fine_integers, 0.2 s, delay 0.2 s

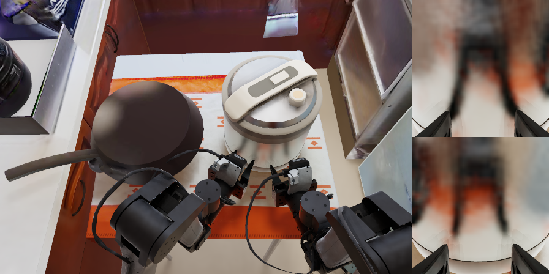R 334 -119 81, 94 25 -24, 26 -97 0, 51. L 356 -16 85, 83 -53 -14, -54 -84 -1, 50. Camera -1 19 852, 49 7 -87, 2 -100 -7
33355,-11851,8068,-23320,-3077,-18284,5080,35570,-1559,8512,20479,-6084,17790,4972

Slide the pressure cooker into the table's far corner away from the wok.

33629,-11890,8072,-23198,-2954,-18495,4970,35151,-1429,8208,20502,-6155,17612,5015
